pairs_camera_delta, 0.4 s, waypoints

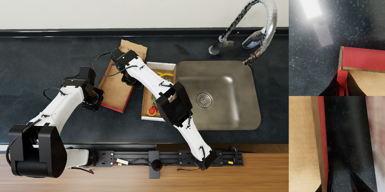R -45 -61 809, 8 28 96, 94 30 -17, 21. L -226 35 770, 3 26 96, 35 -91 24, 8. Camera 780, -1 -26 -96

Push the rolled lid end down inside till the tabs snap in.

R: position x=-8 y=-18 z=-69 rotation rx=+1.1 ry=-3.1 rz=+0.8 grip=+1 | L: position x=+0 y=+0 z=+0 rotation rx=+0.0 ry=-0.2 rz=-0.4 grip=-8
